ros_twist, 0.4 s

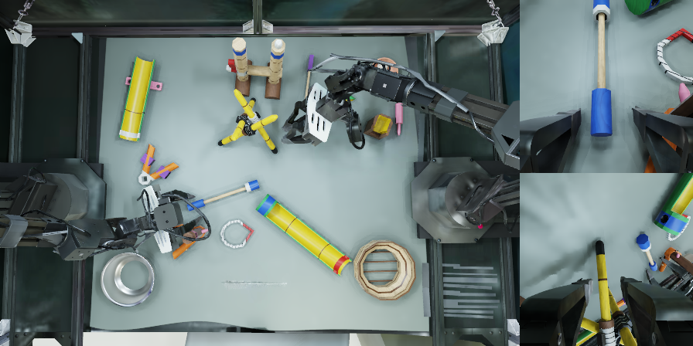R 150 -65 80, -36 55 -75, -83 18 53, 28. L -18 155 12, 23 -70 -67, -95 -31 0, 46. Camera 3 -2 854, 7 0 -100, 0 -100 0

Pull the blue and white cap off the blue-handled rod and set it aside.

right_twist: {linear: {x: 0.000, y: 0.000, z: 0.000}, angular: {x: 0.00, y: 0.00, z: 0.00}}
right_gripper: {position: 0.028}
left_twist: {linear: {x: 0.001, y: 0.000, z: -0.009}, angular: {x: -0.03, y: 0.01, z: 0.00}}
left_gripper: {position: 0.046}
